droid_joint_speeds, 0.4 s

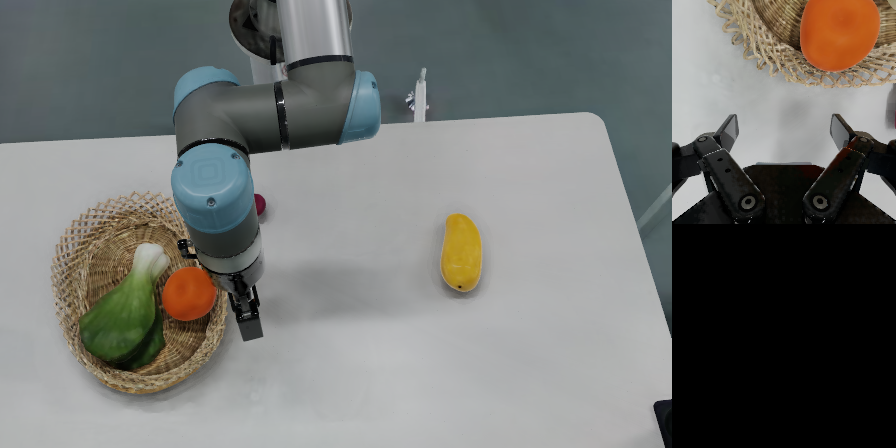R joints 122 -113 -96 -59 90 84, 593 213 103, 2 2 -100, -79 -62 -3, 88. Camera 845 447 956, -42 -17 -89, -39 92 1

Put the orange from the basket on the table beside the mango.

[-0.16, 0.02, -0.03, -0.03, 0.00, 0.00, 0.00]
